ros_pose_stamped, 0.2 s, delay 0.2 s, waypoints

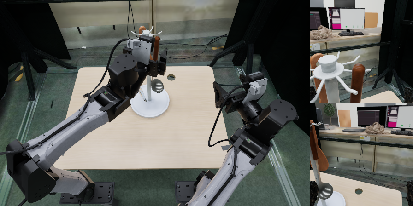R 272 -281 385, 95 32 -1, 32 -95 -1, 93. L 389 -40 419, 92 -38 -1, -38 -92 0, 93. Camera -101 -47 861, 53 0 -85, -1 -100 -1
right_pose: {position: {x: 0.2719, y: -0.2809, z: 0.3851}, orientation: {x: -0.704, y: -0.111, z: -0.692, w: 0.116}}
right_gripper: {position: 0.0932}
left_pose: {position: {x: 0.3886, y: -0.0399, z: 0.4191}, orientation: {x: 0.697, y: -0.139, z: 0.689, w: 0.138}}
left_gripper: {position: 0.0931}

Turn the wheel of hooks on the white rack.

right_pose: {position: {x: 0.2715, y: -0.2810, z: 0.3846}, orientation: {x: -0.702, y: -0.108, z: -0.694, w: 0.117}}
right_gripper: {position: 0.0940}
left_pose: {position: {x: 0.3944, y: -0.0580, z: 0.4171}, orientation: {x: 0.712, y: -0.038, z: 0.700, w: 0.035}}
left_gripper: {position: 0.0938}
